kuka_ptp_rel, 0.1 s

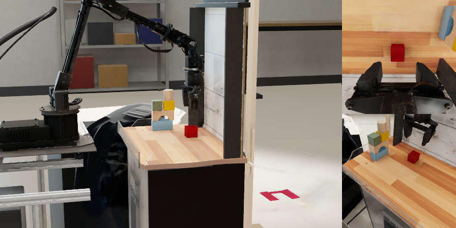R joints 6 20 7 3 63 4, 354 33 93, 2 1 -100, 1 100 1, 55. Camera -47 -1340 357, 24 95 -20, 97 -24 -1

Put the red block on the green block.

PTP_REL {A1 0.09, A2 0.67, A3 0.53, A4 -0.34, A5 -1.30, A6 -0.22}
GRIP(56.0)
